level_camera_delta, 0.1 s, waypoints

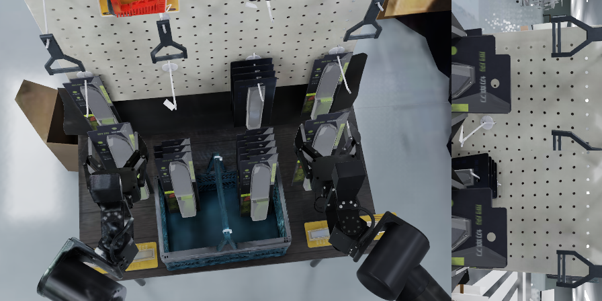R 183 970 414, -11 10 99, 99 -1 11, 78. L -206 965 386, -13 11 99, 99 -1 13, 78. Camera 1412, 0 94 35, 100 0 0

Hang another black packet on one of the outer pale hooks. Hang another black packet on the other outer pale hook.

R531526531496499500491 L464522514496500499489
